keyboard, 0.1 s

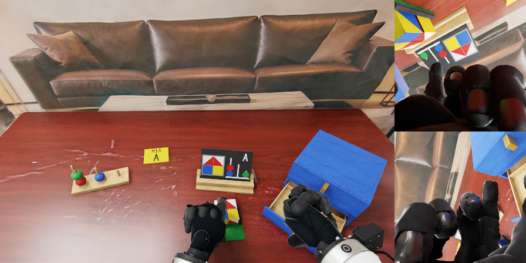R 273 444 234, 75 47 47, 50 6 -86, 30, tips -55 -135 167, -27 -169 162, -30 -151 102, -14 -149 95, -3 -130 70. L 44 553 268, 35 77 53, 1 -57 82, 57, tips -44 122 204, -24 183 197, -1 133 118, 2 131 100, 14 126 83. Camera 616, 0 68 73, 100 0 0

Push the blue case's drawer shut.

R> a6 f14 s2 k2 L> a16 r6 s2 k1 q1 l1 z3
